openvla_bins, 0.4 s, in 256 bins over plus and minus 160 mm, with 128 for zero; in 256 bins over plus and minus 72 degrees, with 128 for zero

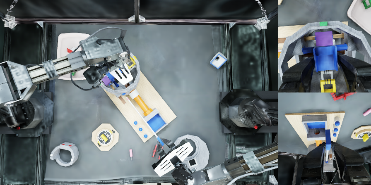R 83 190 709, -31 -31 90, -79 60 -7, 10. L -96 -71 718, -23 25 94, -60 -80 7, 40. Camera 846, 2 -10 -99

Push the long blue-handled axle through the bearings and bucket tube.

128 128 128 128 128 128 0 128 128 130 128 128 128 0
